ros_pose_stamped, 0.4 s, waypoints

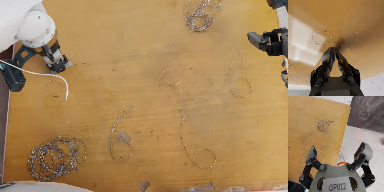R 454 -346 173, 77 20 -60, 26 -97 1, 126. L 494 160 11, -5 9 -99, 87 49 0, 1. Camera 76 -198 851, 35 16 -92, -3 -98 -19
right_pose: {position: {x: 0.4541, y: -0.3464, z: 0.1733}, orientation: {x: -0.888, y: -0.119, z: -0.442, w: 0.053}}
right_gripper: {position: 0.1262}
left_pose: {position: {x: 0.4944, y: 0.1598, z: 0.0106}, orientation: {x: -0.502, y: -0.863, z: -0.027, w: 0.045}}
left_gripper: {position: 0.0006}

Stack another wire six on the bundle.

left_pose: {position: {x: 0.4919, y: 0.1602, z: 0.0213}, orientation: {x: -0.501, y: -0.864, z: -0.026, w: 0.046}}
left_gripper: {position: 0.0000}
